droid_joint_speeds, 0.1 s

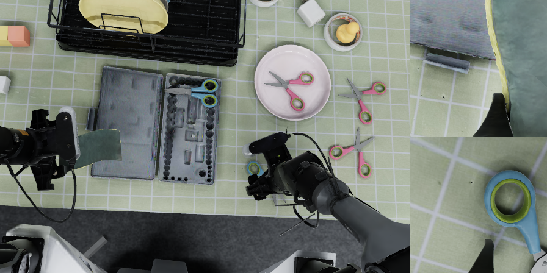R joints 28 97 -32 -6 29 6, 196 -206 16, -2 -1 -100, 43 -90 0, 73. L joints 1 79 -34 -29 48 96, 210 225 101, 6 -34 -94, -98 -21 1, 53. Camera 144 17 864, 16 -7 -98, 8 -99 9

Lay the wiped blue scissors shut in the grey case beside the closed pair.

[0.00, 0.01, 0.00, 0.00, -0.02, 0.00, 0.26, 0.00, 0.00, 0.00, 0.00, 0.00, 0.00, 0.87]
